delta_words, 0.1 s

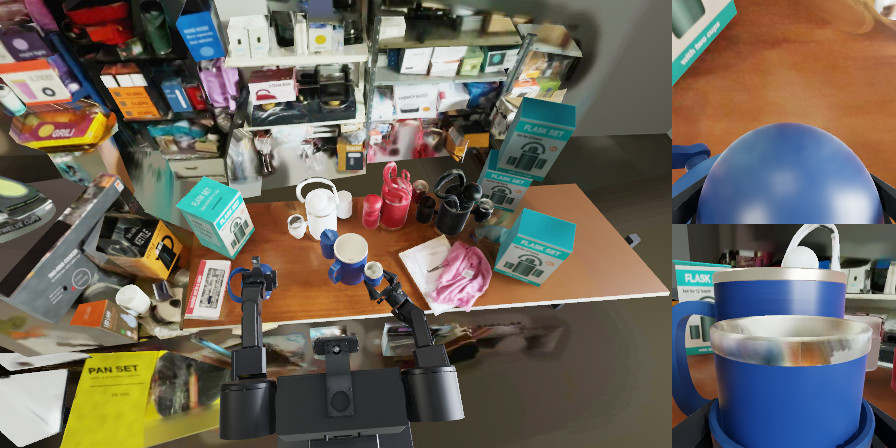R 106 1289 649, -66 -23 72, 74 1 68, 75. L -319 1307 676, -1 63 77, 100 0 1, 80. Camera 1415, -2 82 57, 100 3 0

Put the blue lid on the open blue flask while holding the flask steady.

R close 20 L right 33 up 80 away 12 tipaway 4 cw 5 close 20
